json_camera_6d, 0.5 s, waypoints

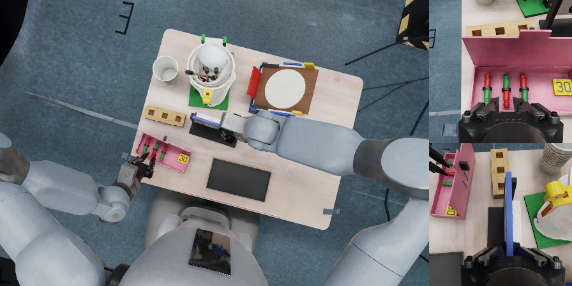R 20 -53 1020, -35 -8 93, 31 -95 4, 8. L -233 46 1103, 19 -42 89, 93 38 -1, 24. Camera 1138, 0 -5 -100
{"right": {"position": [0.020, -0.053, 1.020], "rotation": [-0.884, -0.299, -0.359, 0.307, -0.951, 0.036], "gripper": 0.008}, "left": {"position": [-0.233, 0.046, 1.103], "rotation": [0.331, -0.823, -0.462, 0.925, 0.379, -0.013], "gripper": 0.024}}

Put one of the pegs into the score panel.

{"right": {"position": [0.020, -0.053, 1.022], "rotation": [-0.882, -0.299, -0.363, 0.308, -0.951, 0.037], "gripper": 0.000}, "left": {"position": [-0.230, 0.039, 1.116], "rotation": [0.328, -0.824, -0.462, 0.926, 0.378, -0.015], "gripper": 0.024}}
